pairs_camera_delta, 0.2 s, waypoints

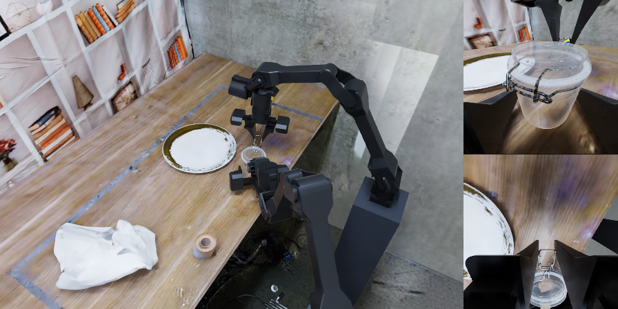R 91 -57 1177, -1 71 71, 97 18 -17, 22. L 72 41 1150, -20 -47 86, 98 -13 15, 86. Camera 848, 0 -73 -69

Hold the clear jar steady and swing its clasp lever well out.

R: position x=+27 y=+10 z=-6 rotation rx=-0.6 ry=+14.8 rz=+14.0 grip=-5 | L: position x=+1 y=-4 z=-2 rotation rx=+1.1 ry=-6.6 rz=-6.9 grip=+1
